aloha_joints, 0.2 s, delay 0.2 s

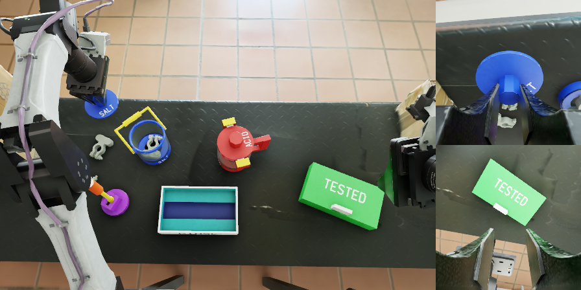R joints -16 66 75 -70 -14 -24, 232 -269 235, 52 10 -85, 20 -98 0, 40. L joints 13 139 131 -70 3 18, 476 336 81, 22 0 -98, -9 -100 -2, 24. Camera 102 30 702, 38 1 -93, 1 -100 0
[0.220, 2.420, 2.293, -1.230, 0.054, 0.306, 0.28, -0.282, 1.156, 1.314, -1.228, -0.247, -0.425, 0.46]

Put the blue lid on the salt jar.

[0.142, 2.101, 2.166, -1.314, 0.037, 0.191, 0.00, -0.282, 1.156, 1.314, -1.228, -0.247, -0.425, 0.46]
